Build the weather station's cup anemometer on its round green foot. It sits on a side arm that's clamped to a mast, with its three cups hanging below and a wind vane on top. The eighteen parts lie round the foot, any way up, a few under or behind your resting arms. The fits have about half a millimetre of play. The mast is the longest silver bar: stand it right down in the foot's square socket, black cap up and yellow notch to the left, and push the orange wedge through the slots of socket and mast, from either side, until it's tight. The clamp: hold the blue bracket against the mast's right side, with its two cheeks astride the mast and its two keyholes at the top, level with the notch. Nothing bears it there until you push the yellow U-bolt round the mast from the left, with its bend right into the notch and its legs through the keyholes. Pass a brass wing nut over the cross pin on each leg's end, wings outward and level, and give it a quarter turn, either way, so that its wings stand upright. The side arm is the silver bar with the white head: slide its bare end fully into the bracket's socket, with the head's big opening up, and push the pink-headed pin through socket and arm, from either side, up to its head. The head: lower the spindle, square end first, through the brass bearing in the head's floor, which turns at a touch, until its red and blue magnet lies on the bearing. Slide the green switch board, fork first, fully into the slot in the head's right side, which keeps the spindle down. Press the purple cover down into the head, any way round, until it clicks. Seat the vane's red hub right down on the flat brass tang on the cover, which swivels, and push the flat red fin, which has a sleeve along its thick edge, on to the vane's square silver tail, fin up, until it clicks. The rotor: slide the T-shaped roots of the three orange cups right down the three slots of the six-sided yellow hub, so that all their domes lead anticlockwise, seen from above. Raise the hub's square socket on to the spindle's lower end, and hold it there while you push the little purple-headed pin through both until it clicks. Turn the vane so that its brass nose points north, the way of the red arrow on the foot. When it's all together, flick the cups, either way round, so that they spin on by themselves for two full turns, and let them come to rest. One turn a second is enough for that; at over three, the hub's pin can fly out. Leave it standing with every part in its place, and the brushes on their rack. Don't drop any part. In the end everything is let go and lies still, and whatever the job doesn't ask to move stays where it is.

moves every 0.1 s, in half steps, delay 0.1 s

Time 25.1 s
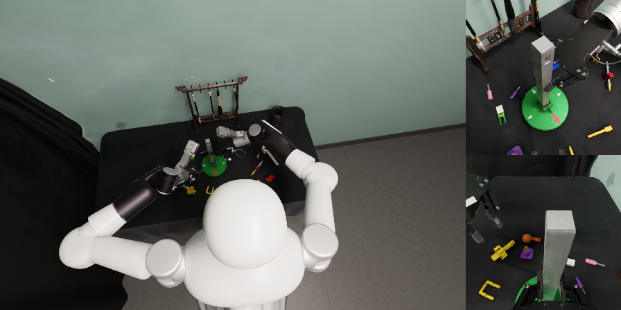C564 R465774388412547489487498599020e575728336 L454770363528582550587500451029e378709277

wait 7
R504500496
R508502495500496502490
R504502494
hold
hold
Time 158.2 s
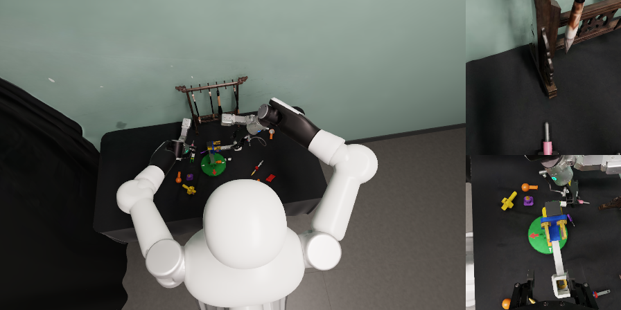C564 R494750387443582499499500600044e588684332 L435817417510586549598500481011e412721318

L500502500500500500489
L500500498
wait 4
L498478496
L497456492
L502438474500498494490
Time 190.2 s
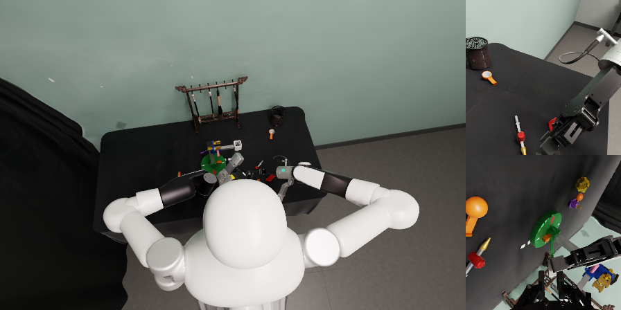C564 R518782364421556525439426473016e625706304 L518783362574556539554486417018e399729304

R492502499500500500483
R496500500500500500483
R500502500500500500491
R500502500500500500491
R500502500500500500491
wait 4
L500500500500500500514
L500500500500500500510
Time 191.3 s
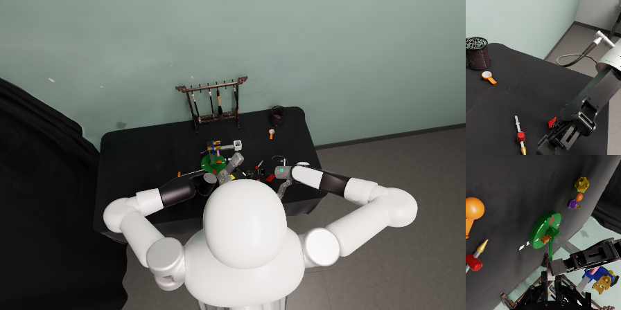C564 R517783364421556525439425473009e624706305 L518783362574556539554486417018e399729304

L500500500500500500508
hold
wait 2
L488492493
L475482486
L463474483
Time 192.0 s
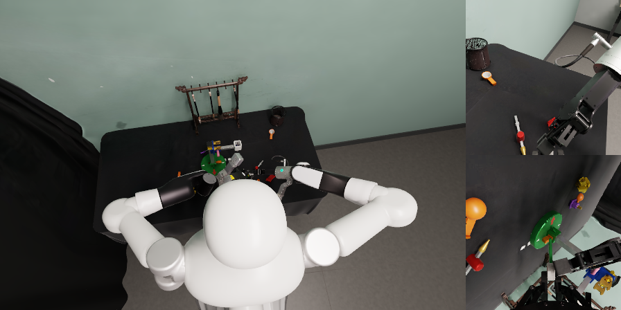C564 R517783364421556525439426473009e624706305 L516782361574555539554486417027e397728303

L461472483
L475484490
L490496497
hold
hold
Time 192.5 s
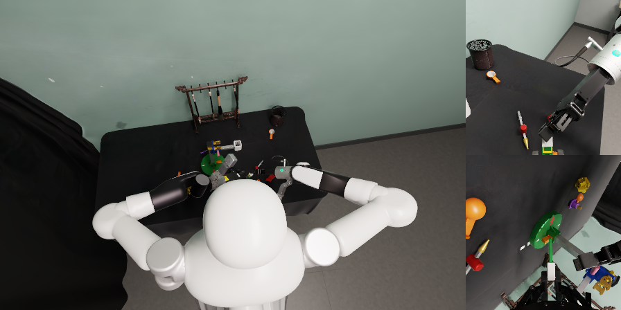C564 R517783364421556525439426473009e624706306 L511778358574555539554486417027e392724298

hold
R502492522497504512491 L482500497
R503484542492508524491 L464500496
R513484569490516535491 L444500498
R515480581489520545491 L434500498
R518484583489526547491 L442502500
R517486579489528545491 L454502499
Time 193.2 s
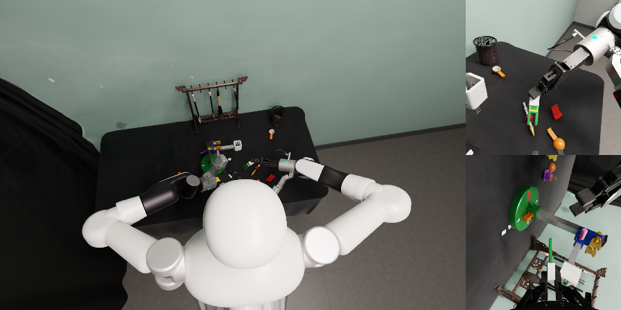C564 R518776379410531532463408485009e621710309 L500778357574556538554486417027e386721292

R515488575489530543491 L478500499
R513488573489532541491 L492500501
R510492557492530534491
R507494547492526528491
R494498526495516518491
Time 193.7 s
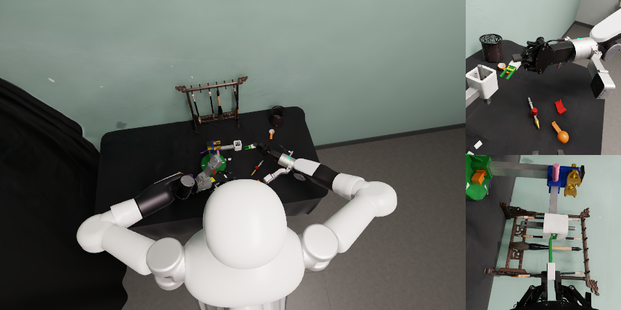C564 R521770397416501555498400498009e616718314 L496778357573556539554486417027e384719288

R483502511497508508491e492522503
R488502501e498514498
R496502498
R502504500
R504502500
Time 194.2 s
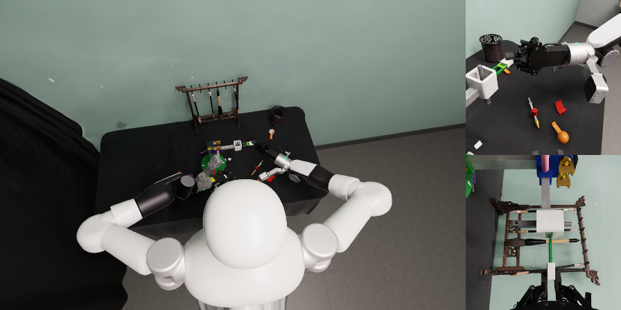C564 R518770399419497559504400500009e615721315 L496778357573556539554486417027e384719288

R504504500
R502502500
R502502502
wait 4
R496500498
R490500495498500498491
R490500495
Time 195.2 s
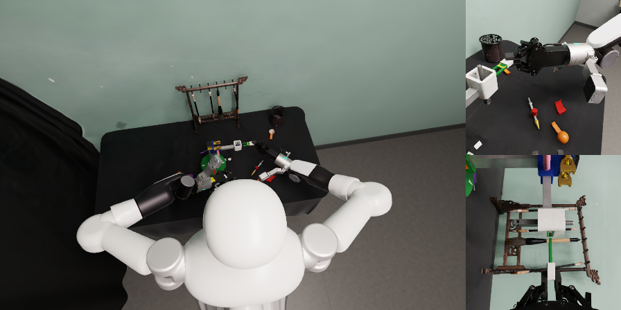C564 R518771399420498559503400500009e615721315 L496778357574556539554486417027e384719288

R496496498
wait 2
R496498500
R492498497
R490498497
R486498497
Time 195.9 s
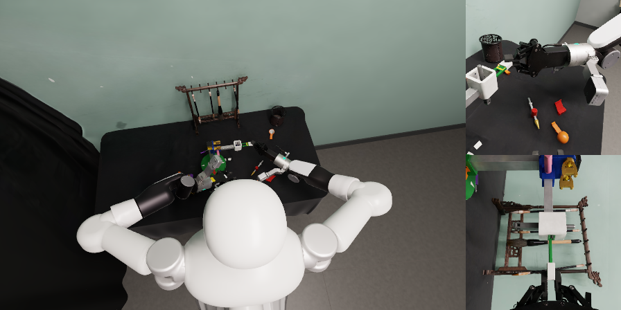C564 R517771399420499560502400501009e615721315 L496778357574556539554486417027e384719288

R486498497500498502491
R486498497
R490502497
R494504496
R494502496
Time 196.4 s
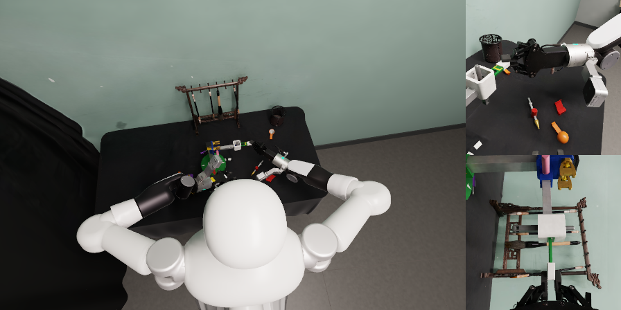C564 R516770399420498559503400501009e614721316 L496778357574556539554486417027e384719288

R494502496
R494502496
R494502496
R494502496
R496502496
R496502496
R496502496
R496502496
R496502496
R496502496
R492502495
R490500495
R488498495500498498491
R486496495
R494496500
R504496504
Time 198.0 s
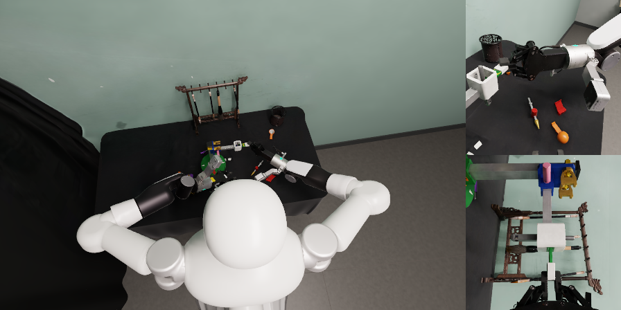C564 R513770397419499558502400501009e614721316 L496778357574556539554486417027e384719288

R504496504
R506496504
R506496504
R506496504
R504496504
R504496504
R504498502
R504498502
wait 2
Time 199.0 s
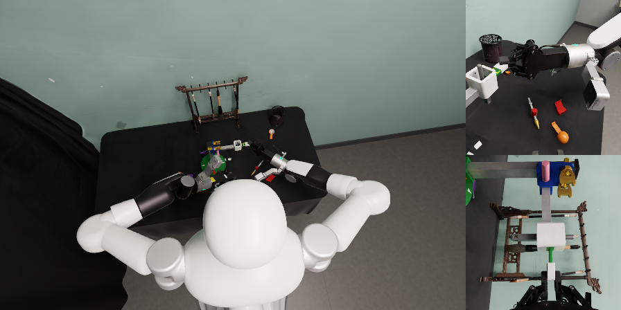C564 R513769398419498559502400501009e614721316 L496778357574556539554486417027e384719288

hold
R494500500
R486500497500502500491
R480500495
R478500493498502500491
R484500495
R482500493
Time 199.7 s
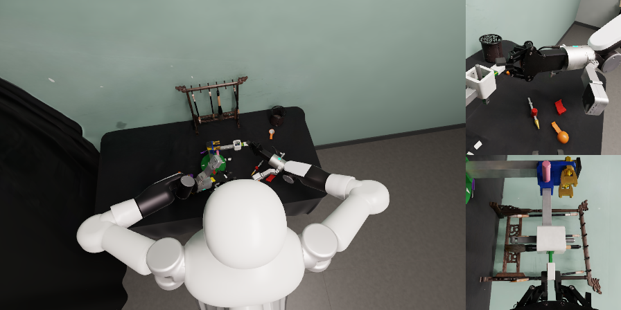C564 R511769398421499561502400501009e613722317 L496778357574556539554486417027e384719288

R482500493500500502491
R484500493
R486500495
R486500495
R488500495
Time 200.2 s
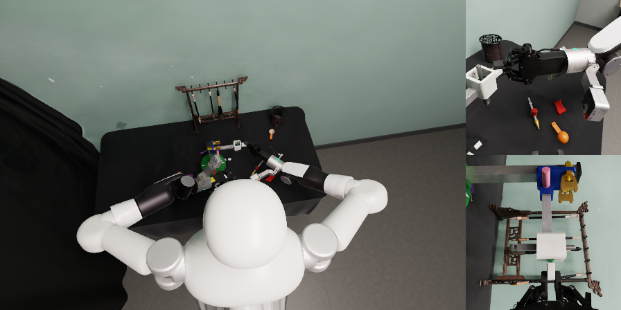C564 R509769397421499561502400501009e612722317 L496778357574556539554486417027e384719288

R492500495
R494500498
R494500498
R496500498
hold
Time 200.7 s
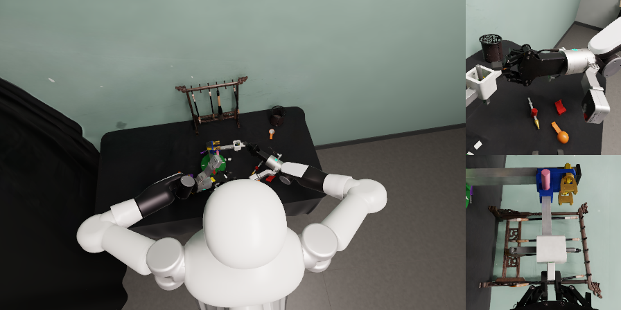C564 R508769397421498561503400501009e612723318 L496778357574556539554486417027e384719288

hold
R500500500500500500514 L478508501500490502500
R500500500500500500509 L456518503498478504500
R511500491500500500507 L424532499493464508500
R521502483 L406538498493456510500
R538504477 L398542495493454510500
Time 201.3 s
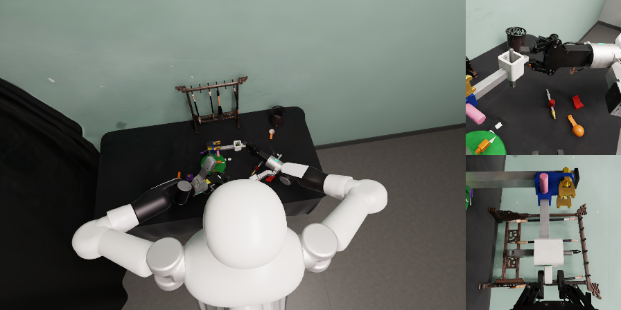C564 R508769395420498561503400501018e613722317 L485782359562559551570488429027e381719282

R546504471 L398542495493452510500
R561504462 L398542495493452510500
R569506455 L400542495491454509500
R563506460 L400544495491452509500
R550506469 L400542497493452512500
